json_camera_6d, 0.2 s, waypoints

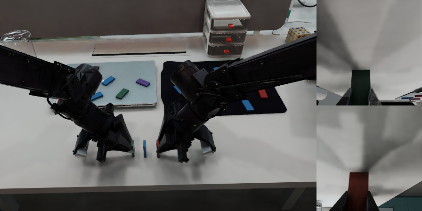R 6 99 611, -55 62 55, 1 67 -74, 20. L -72 98 613, 61 58 53, -1 -67 74, 20. Camera 520, -3 -74 -68
{"right": {"position": [0.006, 0.099, 0.611], "rotation": [0.832, 0.403, 0.381, 0.013, 0.672, -0.740], "gripper": 0.020}, "left": {"position": [-0.072, 0.098, 0.613], "rotation": [-0.789, 0.460, 0.408, -0.009, -0.671, 0.741], "gripper": 0.020}}

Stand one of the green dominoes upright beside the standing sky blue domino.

{"right": {"position": [0.006, 0.098, 0.612], "rotation": [0.831, 0.399, 0.388, 0.020, 0.675, -0.737], "gripper": 0.000}, "left": {"position": [-0.071, 0.101, 0.611], "rotation": [-0.791, 0.455, 0.408, -0.004, -0.672, 0.741], "gripper": 0.000}}
